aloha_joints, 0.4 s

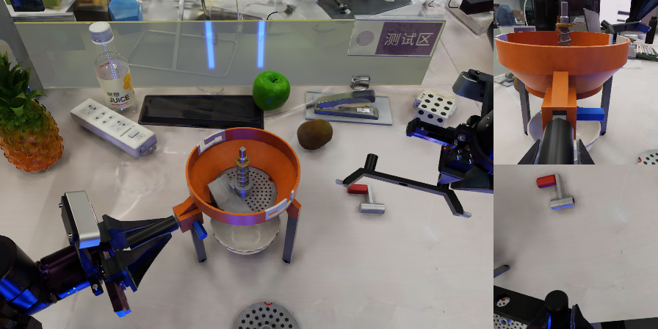R joints 1 100 103 -76 -6 20, 379 -274 208, 25 10 -96, -27 -95 -17, 13. L joints -12 114 31 87 50 -1, 363 87 126, 47 -88 4, -88 -47 -1, 20. Camera 71 -26 604, 65 -1 -76, -1 -100 0
[-0.208, 1.984, 0.548, 1.522, 0.874, -0.023, 0.23, 0.024, 1.750, 1.801, -1.326, -0.104, 0.346, 0.15]

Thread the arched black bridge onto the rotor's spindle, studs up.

[-0.208, 1.984, 0.548, 1.522, 0.874, -0.023, 0.00, 0.334, 1.618, 1.759, -1.179, 0.242, 0.654, 0.00]
